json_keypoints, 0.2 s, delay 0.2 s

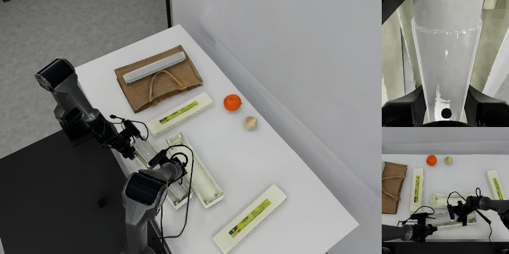R 218 -69 66, -5 29 -96, -99 -17 0, 42. L 139 119 78, 26 6 -96, -15 99 2, 40. Camera 85 -472 1157, 26 44 -86, 86 -52 0
{"right": {"points": [224.2, -103.5, 180.2, 249.0, -63.3, 65.6, 187.5, -73.9, 65.5]}, "left": {"points": [108.3, 111.6, 194.1, 134.7, 148.2, 78.9, 143.5, 88.9, 77.7]}}

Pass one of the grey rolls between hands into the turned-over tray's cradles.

{"right": {"points": [222.4, -110.2, 162.6, 224.9, -66.6, 50.4, 205.2, -70.2, 50.3]}, "left": {"points": [107.3, 116.7, 180.7, 130.3, 155.3, 65.5, 139.0, 96.3, 62.9]}}
